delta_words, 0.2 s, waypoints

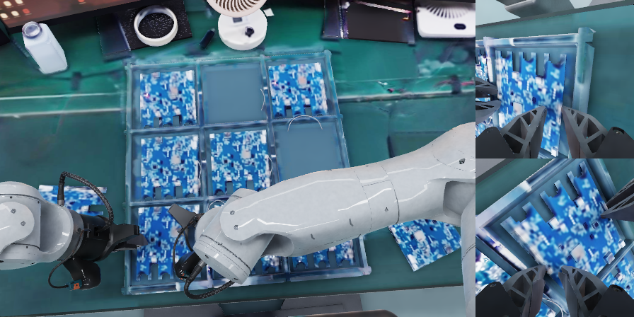R -74 774 143, -31 94 16, -75 -35 56, 20. L -181 775 127, 46 89 6, -88 46 -10, 17. Camera 805, 0 94 35, 100 0 0

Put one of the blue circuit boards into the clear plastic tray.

R right 1 down 1 away 4 tipaway 1 tipleft 1 close 1 L right 2 down 1 near 3 tipright 1 close 3
